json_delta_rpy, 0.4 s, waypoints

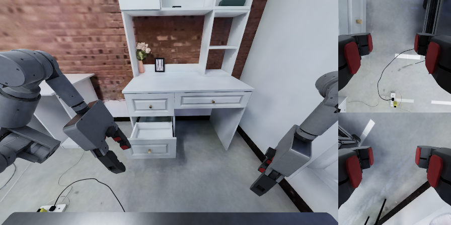R 385 -427 -240, 1 2 -100, 67 -74 -1, 106. L 459 229 -168, 2 -26 -97, -100 -5 0, 106. Base. Camera 129 0 317, 83 1 -56, 0 -100 -1

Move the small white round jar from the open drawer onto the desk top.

{"right": {"position": {"x": -0.1, "y": 0.0, "z": 0.0}, "rotation": {"roll": 0.0, "pitch": 0.1, "yaw": 0.0}}, "left": {"position": {"x": 0.0, "y": -0.1, "z": 0.0}, "rotation": {"roll": -0.1, "pitch": 0.0, "yaw": 0.0}}, "base": {"forward": 19.1, "left": -5.5, "turn_left": -0.1}}
